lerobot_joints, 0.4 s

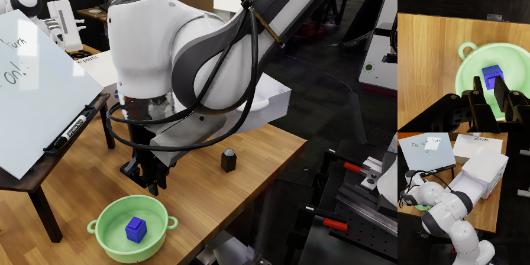R joints 38 18 0 -117 1 136 46, 465 370 189, 0 0 -100, 17 99 0, 20. Camera 189 676 599, 42 -70 -57, -86 -51 0
{"j1.pos": 38.3, "j2.pos": 18.5, "j3.pos": 0.0, "j4.pos": -117.4, "j5.pos": 0.5, "j6.pos": 136.5, "j7.pos": 45.6, "grip.pos": 23}

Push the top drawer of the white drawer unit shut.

{"j1.pos": 39.1, "j2.pos": -11.6, "j3.pos": -1.7, "j4.pos": -142.5, "j5.pos": 0.0, "j6.pos": 130.9, "j7.pos": 69.9, "grip.pos": 0}
